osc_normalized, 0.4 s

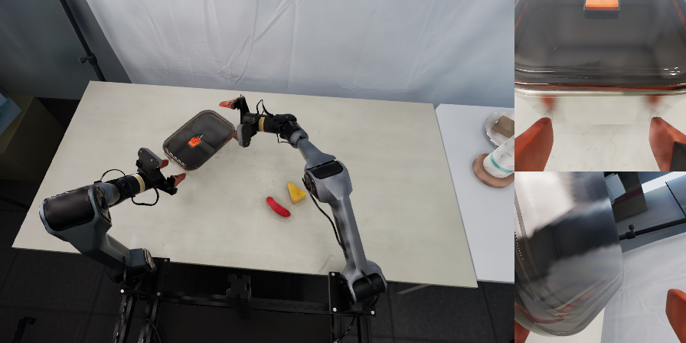R 511 120 118, 27 93 -26, 39 15 91, 99. L 315 266 86, 67 -48 -57, -57 -82 2, 73. Camera -141 -34 957, 48 3 -88, 8 -100 1

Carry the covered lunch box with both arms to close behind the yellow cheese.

[0.011, -0.005, 0.065, -0.013, 0.004, -0.004, -1.00, -0.005, -0.001, 0.076, 0.009, 0.015, 0.002, -0.44]
